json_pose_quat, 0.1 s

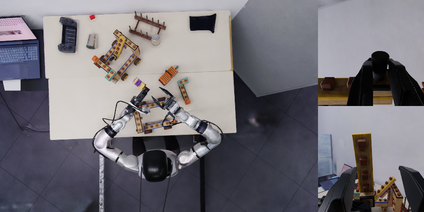R 350 -26 417, 68 68 29, 69 -72 7, 51. L 381 27 314, 71 -70 10, 23 10 -97, 17. Camera 240 -24 1505, 5 -1 -100, -9 -100 0
{"right": {"position": [0.350, -0.026, 0.417], "rotation": [0.281, -0.543, -0.248, -0.751], "gripper": 0.051}, "left": {"position": [0.381, 0.027, 0.314], "rotation": [0.365, -0.185, 0.645, -0.645], "gripper": 0.017}}

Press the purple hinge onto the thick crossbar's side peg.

{"right": {"position": [0.346, -0.024, 0.423], "rotation": [0.284, -0.534, -0.252, -0.756]}, "left": {"position": [0.381, 0.001, 0.320], "rotation": [0.380, -0.157, 0.663, -0.626], "gripper": 0.000}}
